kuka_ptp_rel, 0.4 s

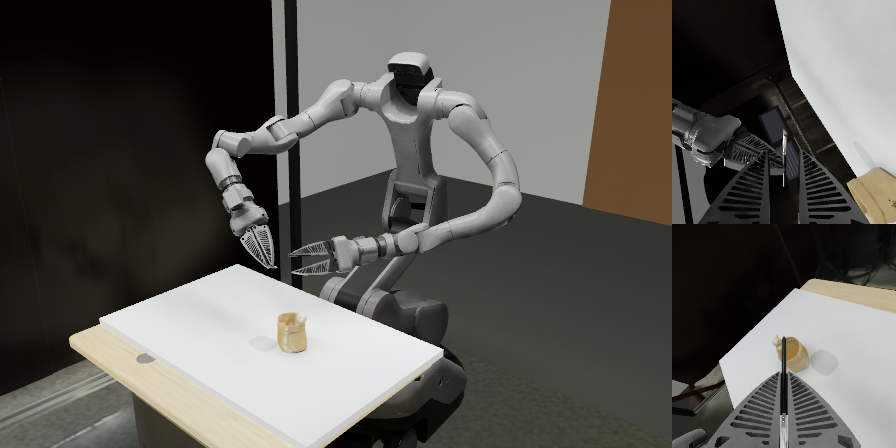R joints -7 -21 -42 -53 36 -62 49, 544 8 179, 23 73 -64, 65 -61 -46, 5. L joints 63 47 54 -108 81 26 4, 446 19 146, 87 -50 -1, 23 42 -88, 38. Base. Camera 1658 1080 847, -75 -57 -34, -61 80 0

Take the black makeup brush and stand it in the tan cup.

R: PTP_REL {A1 -0.12, A2 -0.03, A3 0.09, A4 -0.27, A5 0.09, A6 -0.33, A7 -0.08}
R: GRIP(0.0)
L: PTP_REL {A1 -0.91, A2 -0.99, A3 0.19, A4 1.32, A5 0.00, A6 -0.55, A7 0.00}
L: GRIP(40.2)
